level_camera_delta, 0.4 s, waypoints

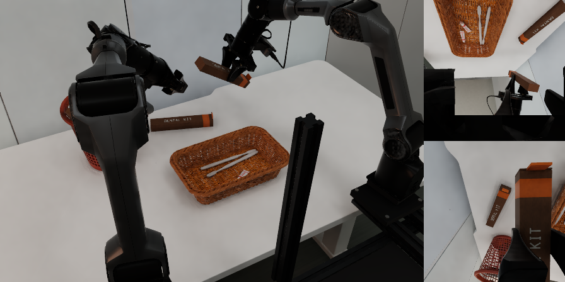R 45 627 1064, -40 92 1, 44 20 -88, 35. L -90 531 860, 43 70 57, -72 -11 68, 49. Camera 829, 0 63 77, 100 0 0

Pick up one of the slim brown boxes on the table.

R498477469544504526496 L546484501501471458501
